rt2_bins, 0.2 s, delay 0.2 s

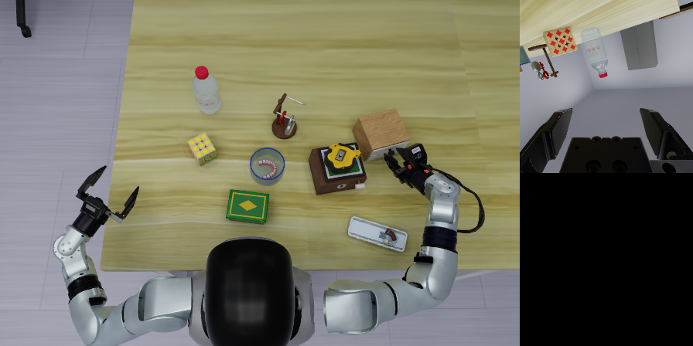R 357 -304 100, 77 38 -52, -45 89 -2, 29. L 254 313 125, 89 -46 0, 45 86 26, 79. Camera -32 7 975, 35 0 -94, 4 -100 2

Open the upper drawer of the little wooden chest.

0 127 126 125 127 129 126 165 128 128 128 128 128 128 0
